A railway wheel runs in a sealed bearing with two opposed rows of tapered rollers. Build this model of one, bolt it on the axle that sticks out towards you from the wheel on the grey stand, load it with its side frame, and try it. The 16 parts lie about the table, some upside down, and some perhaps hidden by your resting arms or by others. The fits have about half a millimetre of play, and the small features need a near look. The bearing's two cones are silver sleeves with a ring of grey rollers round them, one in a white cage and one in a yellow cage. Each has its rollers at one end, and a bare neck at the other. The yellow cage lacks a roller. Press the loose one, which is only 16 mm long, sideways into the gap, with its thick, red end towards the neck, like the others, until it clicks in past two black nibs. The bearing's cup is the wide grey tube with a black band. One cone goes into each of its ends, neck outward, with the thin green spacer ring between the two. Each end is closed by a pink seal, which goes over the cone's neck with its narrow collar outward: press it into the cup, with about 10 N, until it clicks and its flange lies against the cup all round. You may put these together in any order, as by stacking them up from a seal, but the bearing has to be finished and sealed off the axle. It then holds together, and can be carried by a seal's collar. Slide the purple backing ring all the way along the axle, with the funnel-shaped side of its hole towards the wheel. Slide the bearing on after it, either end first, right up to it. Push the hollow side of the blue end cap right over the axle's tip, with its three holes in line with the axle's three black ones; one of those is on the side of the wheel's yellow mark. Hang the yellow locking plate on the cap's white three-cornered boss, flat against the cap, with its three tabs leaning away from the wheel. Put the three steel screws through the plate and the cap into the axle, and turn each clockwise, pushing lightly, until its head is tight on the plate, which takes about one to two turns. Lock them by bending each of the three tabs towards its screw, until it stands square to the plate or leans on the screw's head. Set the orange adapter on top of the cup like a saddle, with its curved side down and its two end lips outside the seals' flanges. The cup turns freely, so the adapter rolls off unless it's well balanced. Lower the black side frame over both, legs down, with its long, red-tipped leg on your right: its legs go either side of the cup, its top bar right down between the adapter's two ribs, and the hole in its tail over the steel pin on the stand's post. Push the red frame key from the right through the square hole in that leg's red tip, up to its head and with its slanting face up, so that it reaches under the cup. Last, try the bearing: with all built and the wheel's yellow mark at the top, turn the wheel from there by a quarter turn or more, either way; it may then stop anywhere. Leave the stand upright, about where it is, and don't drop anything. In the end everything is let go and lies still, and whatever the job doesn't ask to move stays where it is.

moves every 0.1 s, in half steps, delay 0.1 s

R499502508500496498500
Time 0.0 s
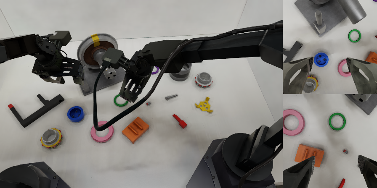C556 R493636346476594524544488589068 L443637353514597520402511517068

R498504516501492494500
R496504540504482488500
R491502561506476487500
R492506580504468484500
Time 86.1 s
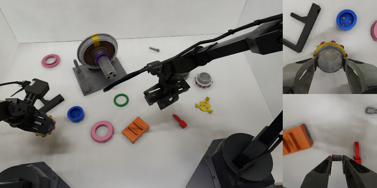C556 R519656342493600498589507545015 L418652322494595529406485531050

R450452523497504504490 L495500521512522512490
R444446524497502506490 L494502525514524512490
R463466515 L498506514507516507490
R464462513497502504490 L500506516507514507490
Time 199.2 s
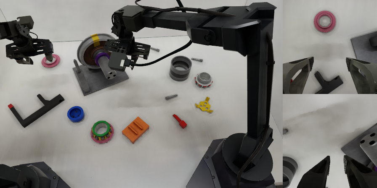C556 R489640375500600500403500524020 L401648389493594533402499481067

R547506550500512500500 L477514555510498503500
R550514546500512498500 L478514553512498504500
R556522547498512498500 L477522561512498502500
R563528554498514498500 L473530571514496502500
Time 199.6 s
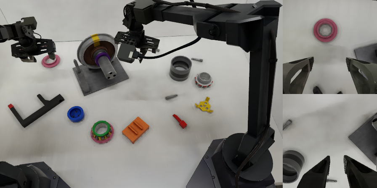C556 R496640383499600501405499532020 L399655398492593536402499481067

R554526543498510498500 L478516553512496502500
R555528541498510498500 L481512548512496502500
R559530539498510498500 L481514548512496502500
R570532547496514497500 L478520553512498502500
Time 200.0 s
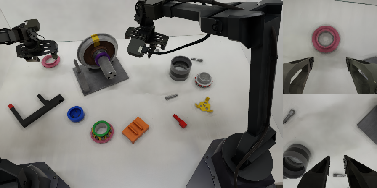C556 R506642391499600501408498539020 L396663406491591540402500479067

R555530535496512497500 L480508539510498502500
R557528535498512498500 L483496530508498501500
R562530534498510500500 L488488526508498503500
R571532537496512497500 L486488526508498503500
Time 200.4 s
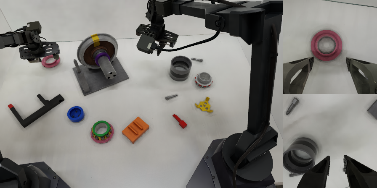C556 R514644396499600501411498545020 L394668410491591541402500479067

R560528529496512497500 L489486521508498503500
R551528524496510497500 L493480517508500501500
R544524519498506498500 L494476515508500501500
R542524518498506500500 L492476513506500501500
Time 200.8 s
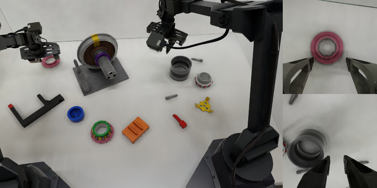C556 R523646402499600501414499551020 L394669411490590542402499478067

R542524517496506499500 L492478511
R537524512496506497500 L490476513
R529522508 L493478509
R519520505 L495484505
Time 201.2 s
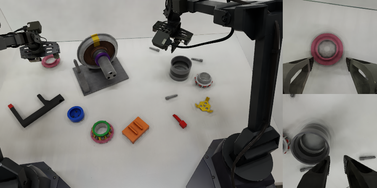C556 R529648404499600501416499554020 L393668412490590543402500478067

R517518505 L497486506
R521520505496502499500 L499484506
R525520506 L499486506
R527520508498504500500 L499490504
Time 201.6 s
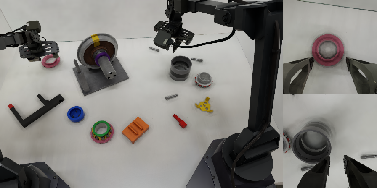C556 R530648405499600501416499555020 L393668413490590543402500478067

R521516507 L500492502
R516518502
R512518498
R510518500
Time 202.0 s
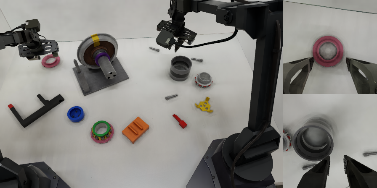C556 R532648406499600502417498556020 L393666413490589544402499478067

R510518500
R510518498
R509514497
R507510497
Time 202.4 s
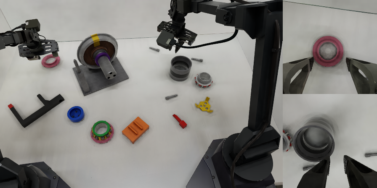C556 R533650406499600501417499556020 L393666413490589544402500478067

R504508499
R500504498
hold
hold
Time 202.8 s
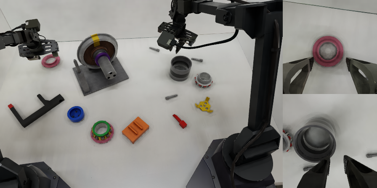C556 R533650406499600500417499556020 L393666413490589544402500478067

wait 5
R500508498
R501518496
R502532498498500498500
R500538498
R500536498
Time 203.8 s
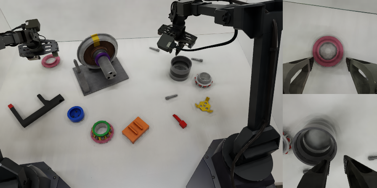C556 R533654405500600500417500556020 L393666413490589544402500478067

R498532498
R500526500
R500524500
R498518500
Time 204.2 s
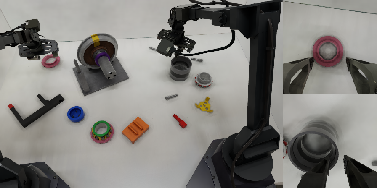C556 R533659405500600499417500556020 L393666413490589544402500478067

R500518500
R498518498
R500518500
R500512500
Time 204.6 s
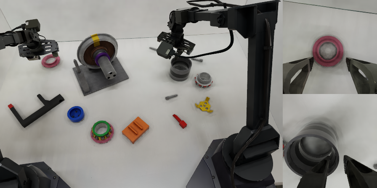C556 R533662405500600500417500556020 L393666413490589544402500478067

R500506500
hold
hold
hold
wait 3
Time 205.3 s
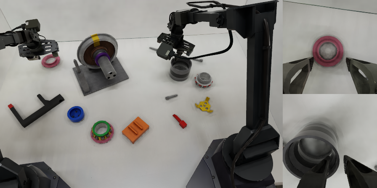C556 R533663405500600500417500556020 L393666413490589544402500478067

hold
hold
R500500500500498500480
R500500500500500500480
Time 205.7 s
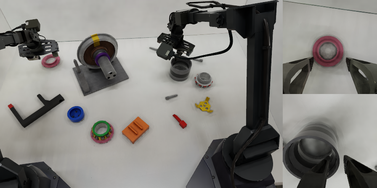C556 R533663405500600500417500556014 L393666413490589544402500478067

R500500498500500500493
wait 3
R500482498
R500464500
R500448500
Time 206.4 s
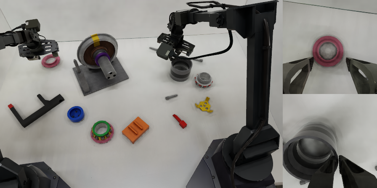C556 R534663404501600498417502556004 L393666413490589544402500478067

R497434506
R496442512506500501497
R494456513508498503497
R493466517508498503497
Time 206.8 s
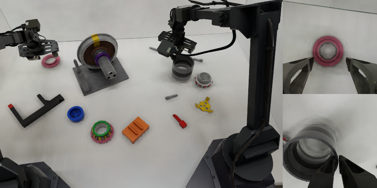C556 R534659403502600496417504556004 L393666413490589544402500478067

R493466517508500503497
R494470515508500503497
R493470517508498503497
R494474515506498503497
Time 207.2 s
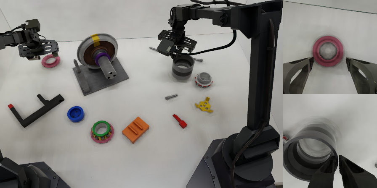C556 R534657403501600497417503556004 L393666413490589544402500478067

R497484510
R497492504
hold
hold
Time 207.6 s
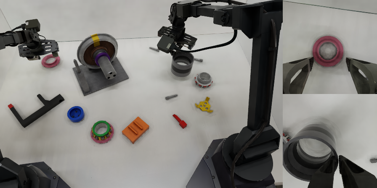C556 R534655405500600499417501556004 L393666413490589544402500478067

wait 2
R489500494500504500497
R477498490500508500497
R452496481500514500497
R432496469500518500497
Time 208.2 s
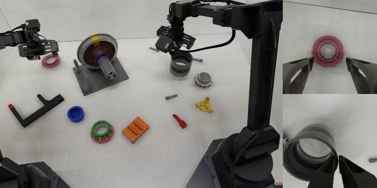C556 R531654404500600499419501558004 L393666413490589544402500478067

R441498473500516500497
R443498465498516500497
R443498463498522500497
R434498456498524500497
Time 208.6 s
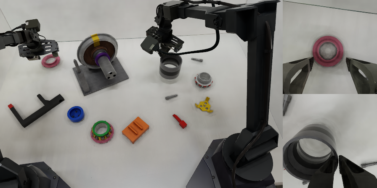C556 R520652400500600500426500567004 L393666413490589544402500478067

R453502464498514500497
R455502461498514500497
R454500457498520500497
R443500449496522499497
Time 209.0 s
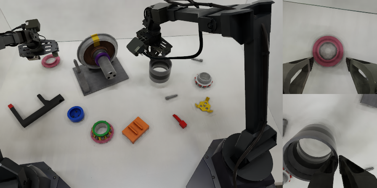C556 R510651395499600501433499575004 L393666413490589544402500478067

R455502461496514499497
R456504457496514499497
R456500455498520500497
R444498445498524502497
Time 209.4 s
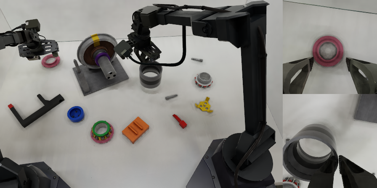C556 R501650388499600500442499581004 L393666413490589544402500478067

R458500455498514500497
R463504454498514500497
R461502450496520499497
R450500440496524499497
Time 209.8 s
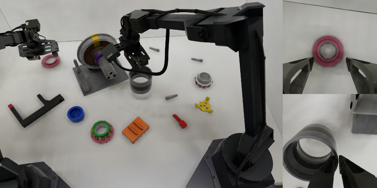C556 R492648380499600501453499588004 L393666413490589544402500478067

R463502452498514500497
R465502448498514500497
R464500446498520500497
R457500435496524499497
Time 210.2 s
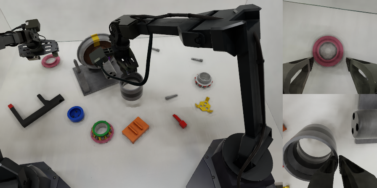C556 R485648373499600500461499592004 L393666413490589544402500478067

R469502449498514500497
R470502447498514500497
R471502441496520499497
R464500432496524499497
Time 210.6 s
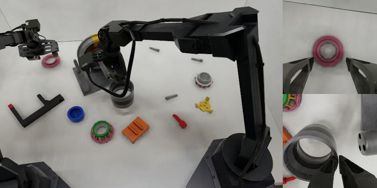C556 R478646364498600501471499596004 L393666413490589544402500478067

R474502447498516500497
R476504444498516500497
R477504440498520498497
R471500435498522500497
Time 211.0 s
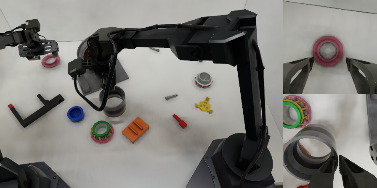C556 R471645354498600501485499599004 L393666413490589544402500478067

R478502444498514500497
R485504453496512497497
R492504462496514497497
R492506462498514498497
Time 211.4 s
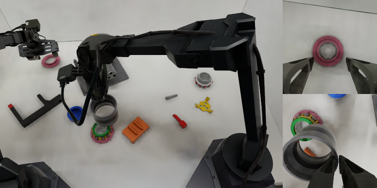C556 R467644345498600500491500600004 L393666413490589544402500478067

R489504468500510500497
R492504472500508500497
R497504479498508500497
R502508486498506498497
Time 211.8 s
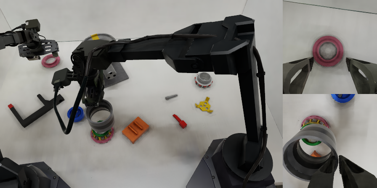C556 R465644340498600500496500600004 L393666413490589544402500478067

R502508486498506498497
R500506484500506498497
R499506480498506500497
R499506482498506500497
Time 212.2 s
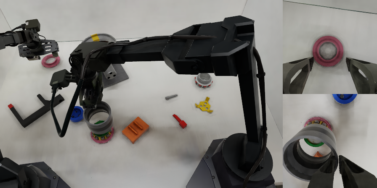C556 R464644338499600500499500600004 L393666413490589544402500478067

R502506488
R503508492
R505508495
R505508495
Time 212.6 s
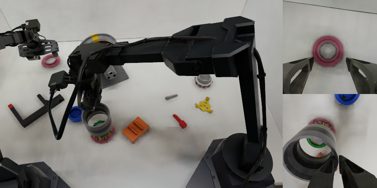C556 R464644337498600500500500600004 L393666413490589544402500478067

R507508497
R505506497
R504506499
R500504498
R501504496
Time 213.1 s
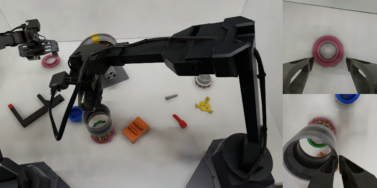C556 R464644337499600500501500600004 L393666413490589544402500478067

hold
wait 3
R497510504
R495522503
R493528505
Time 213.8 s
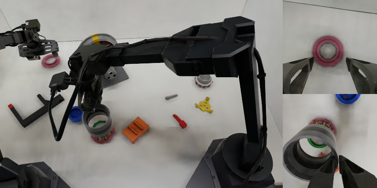C556 R464644336498600500502500600004 L393666413490589544402500478067

R495536503499500496497
R496530501
R495520503
R495514503
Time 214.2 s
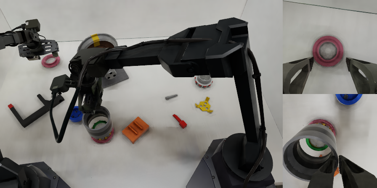C556 R464648336499600499502501600004 L393666413490589544402500478067

R493508503
R493516503
R495522503
R497530504
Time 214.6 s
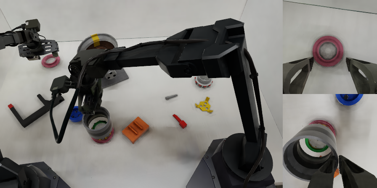C556 R463649337499600499502501600004 L393666413490589544402500478067

R498534502
R500536500
R504526501
R508526499
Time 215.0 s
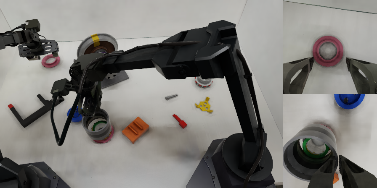C556 R462653337498600500502500600004 L393666413490589544402500478067

R508526499
R510532498
R512536498
R513534496499500494497
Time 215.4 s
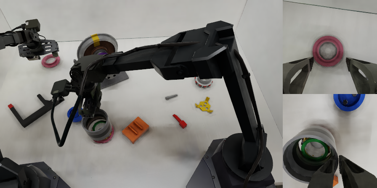C556 R461655337497600500501500600004 L393666413490589544402500478067

R512532498499500494497
R512530498
R510520498
R511514496
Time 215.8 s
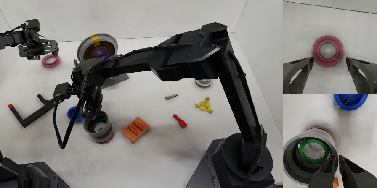C556 R461658337498600500502500600004 L393666413490589544402500478067

R511512496
R510510498
R510510498
R513514496
R510510498
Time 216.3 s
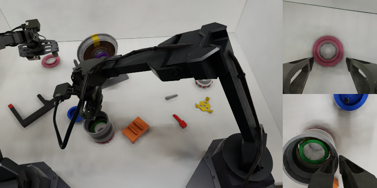C556 R462658337498600500502500600004 L393666413490589544402500478067

R510510498
R507508497
R507506497
R504506499
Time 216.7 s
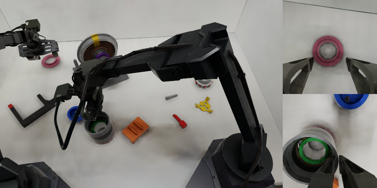C556 R462659337499600500501500600004 L393666413490589544402500478067

R503504496
hold
hold
hold
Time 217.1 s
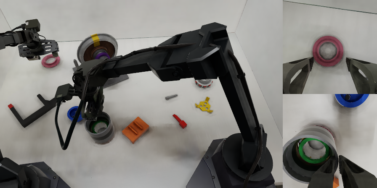C556 R463659337499600500502500600004 L393666413490589544402500478067

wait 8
R498502498500500500514
R498500498500500500511
R496498499500500502507
R491490503
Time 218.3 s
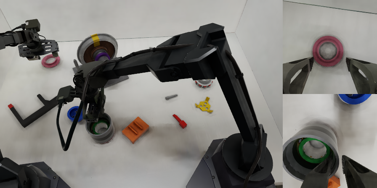C556 R464661337501600499502501600015 L393666413490589544402500478067

R491490503
R493490503
R493466503
R495442503
R495424505
